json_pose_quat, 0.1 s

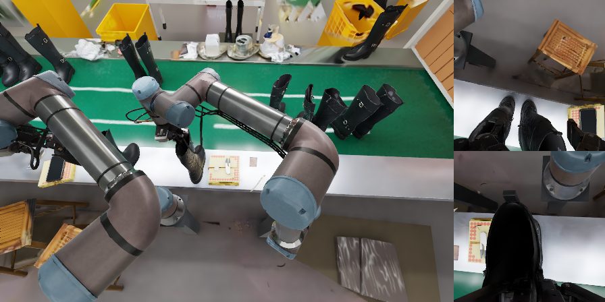R 235 234 305, 2 -11 -99, -2 99 -11, 7. L 104 655 405, -1 7 -100, -23 97 7, 77. Camera -190 13 1007, 48 2 -88, 4 -100 1
{"right": {"position": [0.235, 0.234, 0.305], "rotation": [0.007, -0.009, 0.998, -0.057], "gripper": 0.007}, "left": {"position": [0.104, 0.655, 0.405], "rotation": [0.001, -0.118, 0.992, 0.037], "gripper": 0.077}}

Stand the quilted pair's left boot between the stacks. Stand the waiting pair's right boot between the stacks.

{"right": {"position": [0.230, 0.235, 0.295], "rotation": [0.007, -0.009, 0.998, -0.055], "gripper": 0.000}, "left": {"position": [0.078, 0.671, 0.414], "rotation": [0.003, -0.142, 0.990, 0.025], "gripper": 0.079}}
